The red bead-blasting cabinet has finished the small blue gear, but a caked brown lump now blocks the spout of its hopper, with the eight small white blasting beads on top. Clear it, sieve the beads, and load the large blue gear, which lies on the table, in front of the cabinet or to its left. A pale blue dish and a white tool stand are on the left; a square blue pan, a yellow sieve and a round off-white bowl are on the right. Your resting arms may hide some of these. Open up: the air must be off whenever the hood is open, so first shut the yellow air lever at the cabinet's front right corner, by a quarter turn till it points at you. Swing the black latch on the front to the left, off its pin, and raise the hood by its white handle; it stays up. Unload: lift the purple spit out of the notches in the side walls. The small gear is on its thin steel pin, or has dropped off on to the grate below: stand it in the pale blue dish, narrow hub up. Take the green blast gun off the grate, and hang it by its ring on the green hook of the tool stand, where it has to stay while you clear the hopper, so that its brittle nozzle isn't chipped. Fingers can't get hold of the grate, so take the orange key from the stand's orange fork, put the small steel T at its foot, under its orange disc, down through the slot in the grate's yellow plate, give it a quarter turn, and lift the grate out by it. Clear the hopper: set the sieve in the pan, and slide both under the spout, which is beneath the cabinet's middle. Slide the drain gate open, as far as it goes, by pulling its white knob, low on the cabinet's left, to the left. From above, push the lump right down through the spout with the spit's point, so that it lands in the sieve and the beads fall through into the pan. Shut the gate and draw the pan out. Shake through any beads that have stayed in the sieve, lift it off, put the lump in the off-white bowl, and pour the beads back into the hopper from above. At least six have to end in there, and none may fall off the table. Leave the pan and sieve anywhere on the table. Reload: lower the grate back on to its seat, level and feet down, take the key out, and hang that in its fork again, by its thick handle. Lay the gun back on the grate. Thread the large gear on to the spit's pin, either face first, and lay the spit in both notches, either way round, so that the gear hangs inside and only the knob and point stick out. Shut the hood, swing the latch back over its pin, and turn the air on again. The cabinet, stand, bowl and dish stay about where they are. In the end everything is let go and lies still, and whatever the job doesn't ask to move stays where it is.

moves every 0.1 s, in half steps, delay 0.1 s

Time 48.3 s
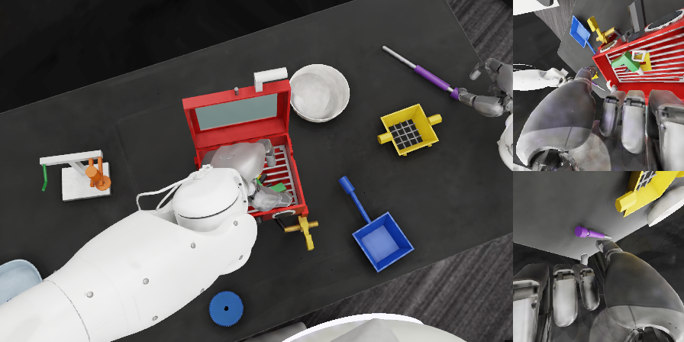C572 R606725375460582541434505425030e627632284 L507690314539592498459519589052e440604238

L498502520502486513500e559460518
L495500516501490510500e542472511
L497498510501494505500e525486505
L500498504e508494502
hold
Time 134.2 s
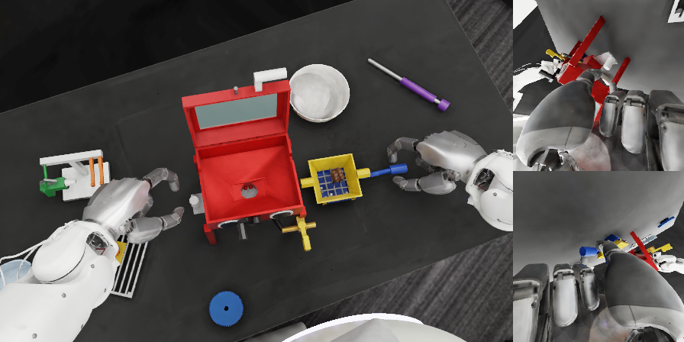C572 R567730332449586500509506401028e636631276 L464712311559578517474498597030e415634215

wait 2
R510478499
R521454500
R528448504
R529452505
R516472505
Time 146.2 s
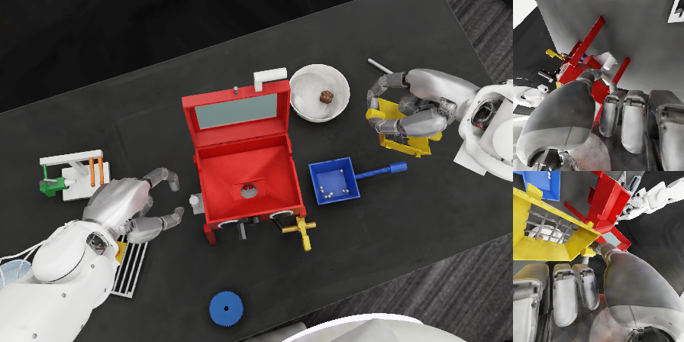C572 R545678336433574493488481403015e641621269 L464712311559578517474498597030e415634215

R503494495e504502493
hold
hold
hold
hold
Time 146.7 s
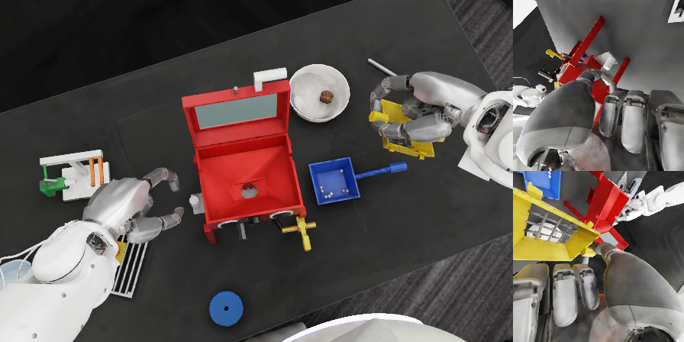C572 R546677335433574494488482402015e643622267 L464712311559578517474498597030e415634215

R503510499500500496490e499500502
R511538497503500490490e497502505
R520572493507500483490e495506509
R530598485510500475490e494510510
R536614470511498472490e493512512
R537618456515492474490e493514512
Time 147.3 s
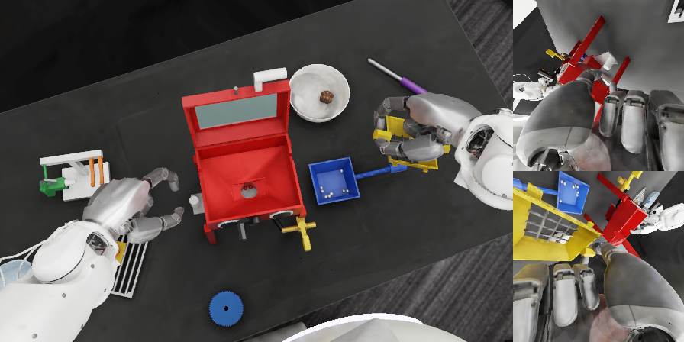C572 R552698332448585501486492401015e642624269 L464712311559578517474498597030e415634215

R535614444516488477490e493518512
R530606432515484478490e494520510
R523592423512480484490e492520509
R517576422509480489490e493520508
R511558428506484494490e494518506
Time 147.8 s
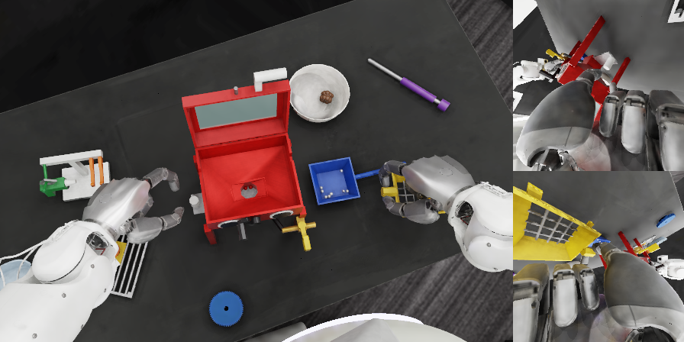C572 R560724314463593506502508400015e640628271 L464712311559578517474498597030e415634215

R507540439504486498490e496514502
R502522464503492499490e499508502
R501508487e499504502
hold
hold
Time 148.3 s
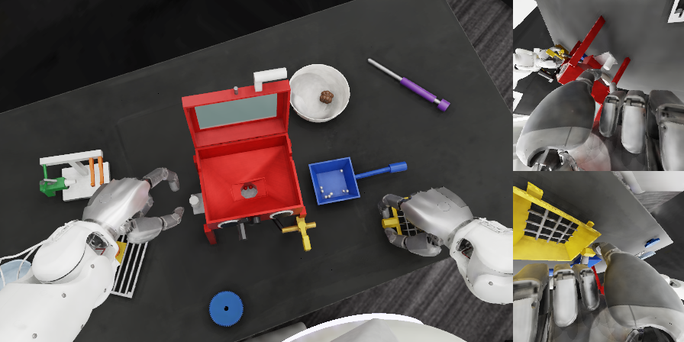C572 R561730305463593506508509401015e639631272 L464712311559578517474498597030e415634215

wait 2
R500506500
R500512500
R500514500
R500514500
R500508500500500500518
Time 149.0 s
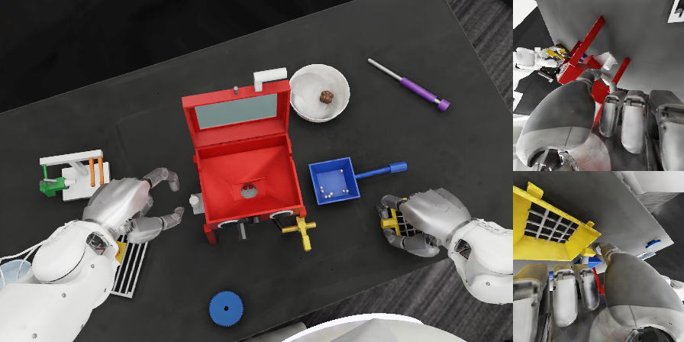C572 R560732305463593506508510401015e638631273 L464712311559578517474498597030e415634215

R500504500500500500518
R501502498500500500511
hold
hold
hold
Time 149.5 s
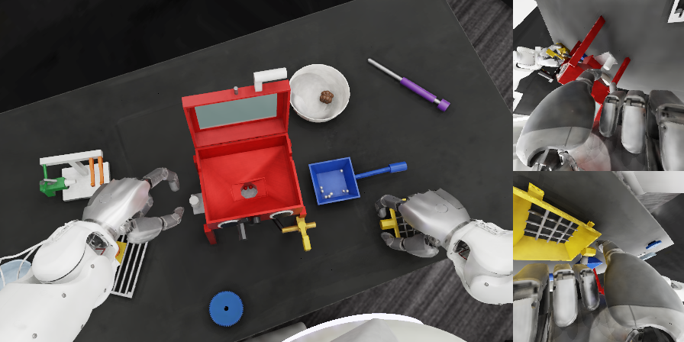C572 R560733305463593506508510401028e639631272 L464712311559578517474498597030e415634215

hold
R505452499
R511406497
R508440502
R502486504
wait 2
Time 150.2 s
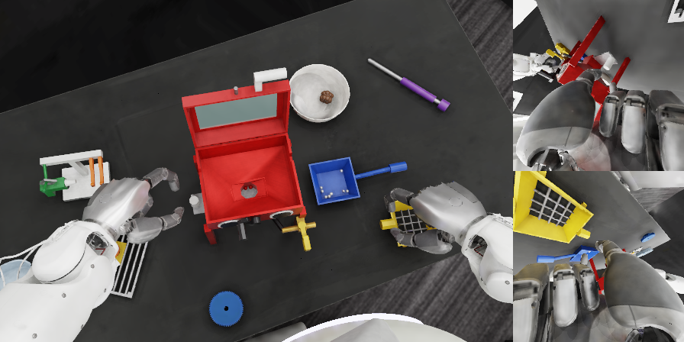C572 R562721305463593506508510401028e646627262 L464712311559578517474498597030e415634215

R500474500495498516500
R500446500491498532500
R502466501495500520500
R502492501
hold
hold
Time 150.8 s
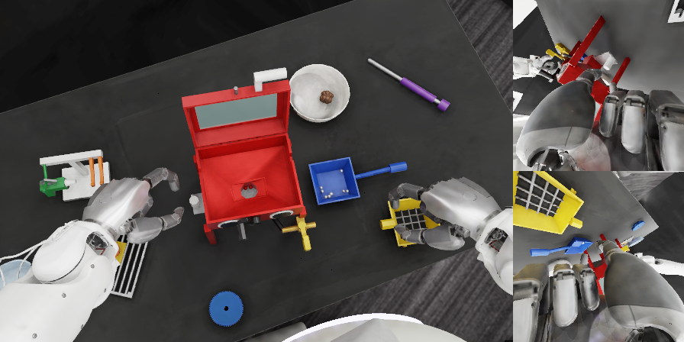C572 R562714305450587502508507401028e648626257 L464712311559578517474498597030e415634215

R503506506e497500505
R514518524497500498500e492502518
R521530547495498501500e486504533
R525536565495498504500e477510544
R522532575496498507500e473516547
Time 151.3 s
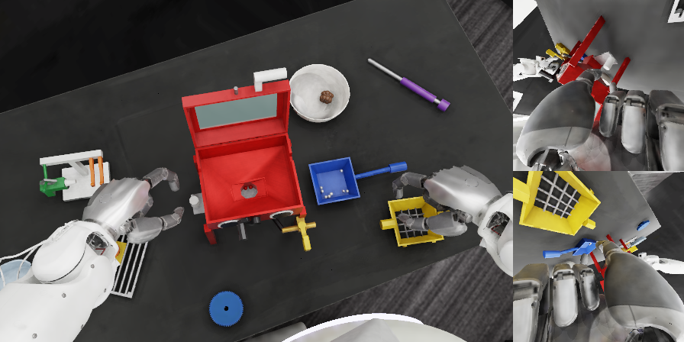C572 R566720315449586499508504400028e645628262 L464712311559578517474498597030e415634215

R515526578498498511500e472522544
R511518573501500510500e473524540
R504510558501502510500e479520529
R501504535502502508500e486514517
R498504511e494506506
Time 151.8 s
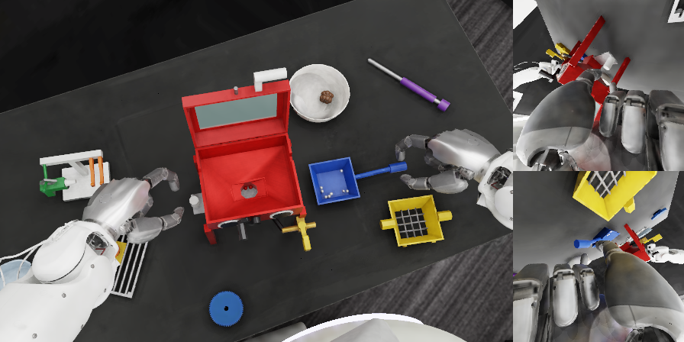C572 R569724332442581500507505400028e640632271 L464712311559578517474498597030e415634215

R499500502
hold
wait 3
R496508502500498500500
R493516505500496500500
R489518503
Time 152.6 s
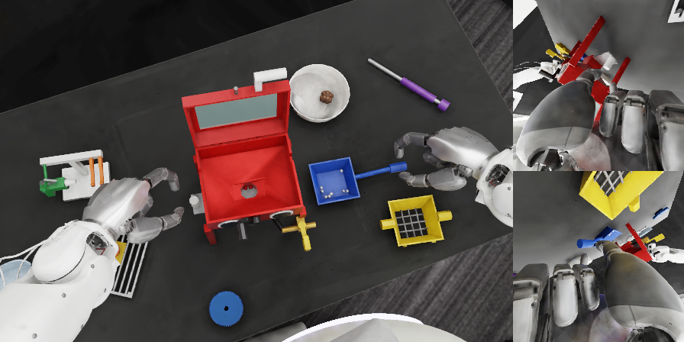C572 R568726333442581499509505401028e638634273 L464712311559578517474498597030e415634215

R490518501
R491518499
R491518499
R494510499500500500470
R498502499500500500470
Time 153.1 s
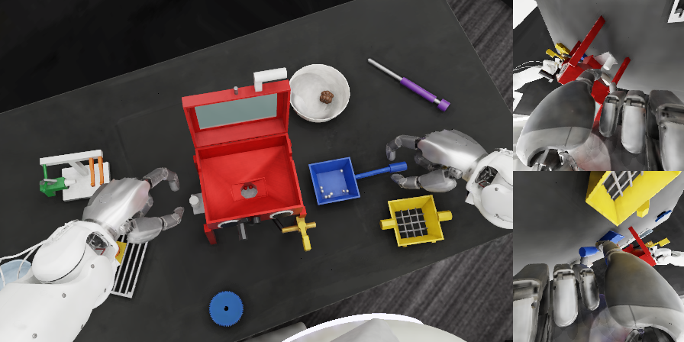C572 R566730333442581499509505401013e636636276 L464712311559578517474498597030e415634215

R500500500500500500489
R500500500500500500489
R500500500500500500489
R500488500
R500476500
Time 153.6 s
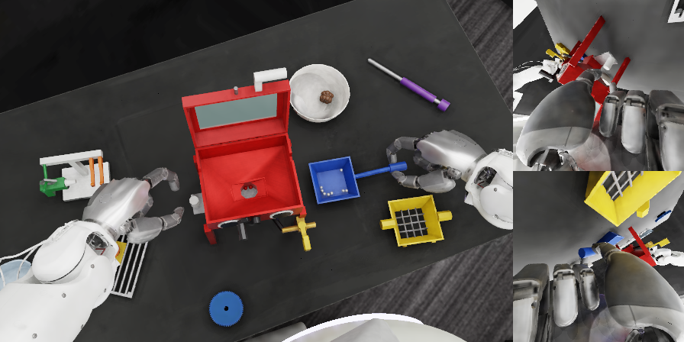C572 R566729333442581499509505401013e637634274 L464712311559578517474498597030e415634215

R502440501
R502406501
R503396502
R502396501
R501396503
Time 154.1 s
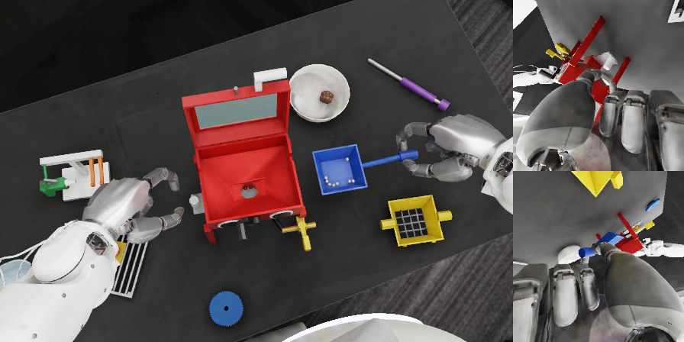C572 R566706332442581498510505401013e644628264 L464712311559578517474498597030e415634215

R501396503
R498398499
R497400498497502501490
R463418488482504499490
R429436475471508497490
